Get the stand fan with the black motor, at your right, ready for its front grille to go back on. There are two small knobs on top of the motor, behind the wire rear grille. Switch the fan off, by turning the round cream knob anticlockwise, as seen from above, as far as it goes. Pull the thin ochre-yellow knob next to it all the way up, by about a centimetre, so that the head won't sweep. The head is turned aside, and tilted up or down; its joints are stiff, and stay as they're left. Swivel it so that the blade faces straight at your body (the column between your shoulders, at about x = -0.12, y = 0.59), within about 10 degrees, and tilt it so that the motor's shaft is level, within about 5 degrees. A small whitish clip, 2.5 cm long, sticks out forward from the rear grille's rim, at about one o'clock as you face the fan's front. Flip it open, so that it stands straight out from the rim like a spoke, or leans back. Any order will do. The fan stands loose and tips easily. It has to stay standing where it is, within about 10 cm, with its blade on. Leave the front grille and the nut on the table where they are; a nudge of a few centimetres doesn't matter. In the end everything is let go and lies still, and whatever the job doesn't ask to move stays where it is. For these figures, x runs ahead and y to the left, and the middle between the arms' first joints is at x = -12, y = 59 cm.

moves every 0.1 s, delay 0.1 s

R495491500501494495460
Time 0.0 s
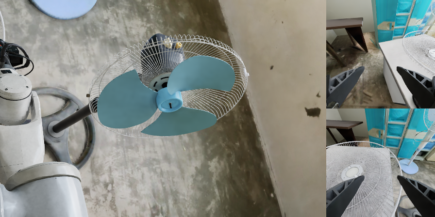C552 R526759379473558577594498534083e562722255 L398758354503557582600502494083e437723234

R491482500503488489460
R489475501504485487468
R489476500503484487487
R491475501504484487500
R492475500504485487500
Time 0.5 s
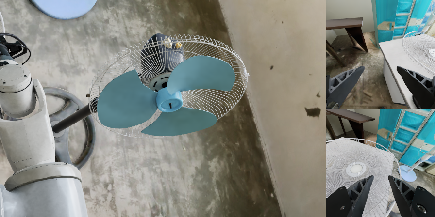C552 R522751379468561573582480553038e573719261 L398758354503557582600502494083e437723234

R493475499504485487500
R493474499504485487500
R496474499504485487500
R497473499504485488500
R500473499504485487500
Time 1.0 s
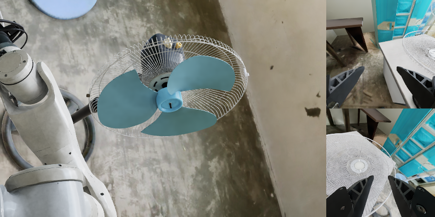C552 R520738378464564567559459570038e588710273 L398758354503557582600502494083e437723234

R500473498504485487500
R502473497504485487500
R503473497504485487500
R506473497504485487500
R507473497504485487500
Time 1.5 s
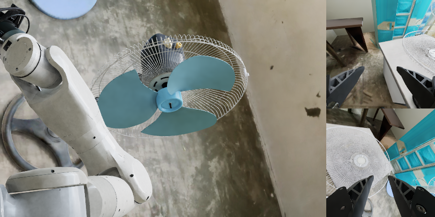C552 R521726376462569561527445579038e601695284 L398758354503557582600502494083e437723234

R509473497504485487500
R510473496504485487500
R514473496504486486500
R515473495504486487500
R518473495504485487500
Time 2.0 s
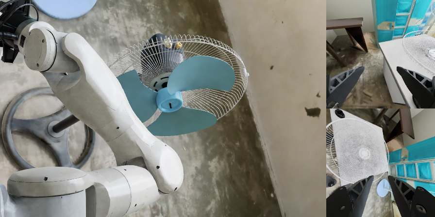C552 R526713374463575555491438578038e609678289 L398758354503557582600502494083e437723234

R520473494504485487500
R523474494504486487500
R525475493504486487500e512457486
R529477492504486487500
R532478491503486487500
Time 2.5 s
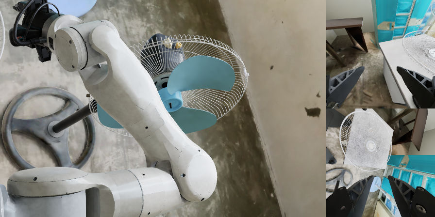C552 R537700370465579550457439567038e615658284 L398758354503557582600502494082e437723234

R539483491502488485500
R536484493503489488500
R529486495502492492500
R530488495502493493500
R533489494502492492500
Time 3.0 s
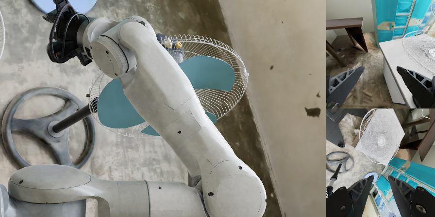C552 R552691366471583547433447552038e614627270 L398758354503557582600502494082e437723234

R537489493503492491500
R523493496502496495500
R523495496501497496500
R529495494501494495500
R538493493502494493500
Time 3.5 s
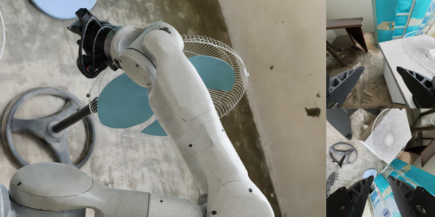C552 R566687363475585546421454541038e611621260 L398758354503557582600502494082e437723234

R526496495501496496500
R525498496501497497500
R532498494501496496500
R537498494501496496500
R526498496501498497500
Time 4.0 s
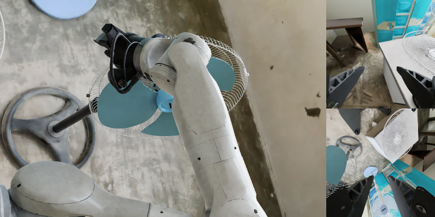C552 R581686360478586546414460532038e610620253 L398758354503557582600502494082e437723234

R521500497500499498500
R519500496
R519501497501500499500
R515501498
R512501498500499500500e497495498
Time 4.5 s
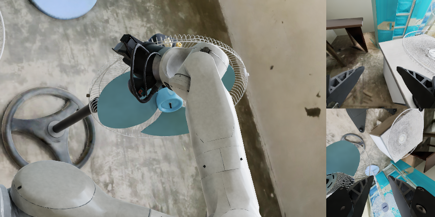C552 R592686358479586546412463530038e610622250 L398758354503557582600502494082e437723234

R510500498e496492499
R511501497
R509501498500500499500
R509501499
R508501498500499499500
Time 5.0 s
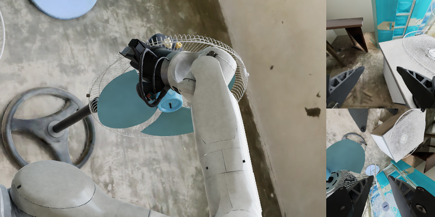C552 R596686357479586546411463528038e609620249 L398758354503557582600502494082e437723234

R505501499e496492501
Re495490502
R502501499
hold
hold
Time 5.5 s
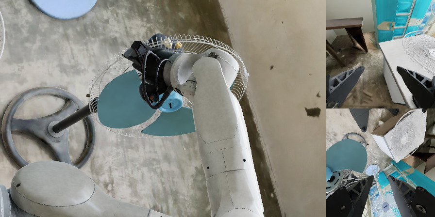C552 R598686357479586546411464528038e608619249 L398758354503557582600502494082e437723234

hold
R503507503500501500487
R505514506500501500487
R501519508499500500493
R499519508e502499513
